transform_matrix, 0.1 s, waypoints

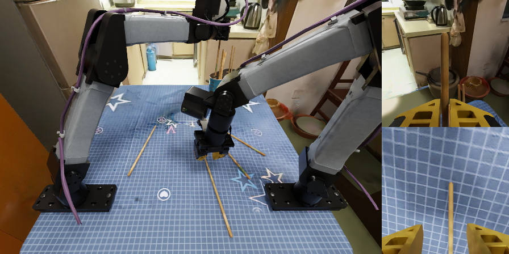R 116 -53 51, 6 14 -99, 19 -97 -12, 35. L 502 -116 331, 90 -41 -14, -41 -91 0, 4. Camera -237 4 478, 76 -1 -66, -1 -100 0
right matrix: 0.979 0.193 0.061 0.116 0.183 -0.974 0.136 -0.053 0.085 -0.122 -0.989 0.051; gripper: 0.035
left matrix: 0.131 -0.410 0.903 0.502 -0.054 -0.912 -0.406 -0.116 0.990 0.004 -0.142 0.331; gripper: 0.004

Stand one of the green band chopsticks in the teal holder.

right matrix: 0.980 0.193 0.058 0.116 0.184 -0.974 0.131 -0.052 0.081 -0.118 -0.990 0.051; gripper: 0.036
left matrix: 0.131 -0.410 0.903 0.502 -0.054 -0.912 -0.407 -0.116 0.990 0.004 -0.142 0.331; gripper: 0.000
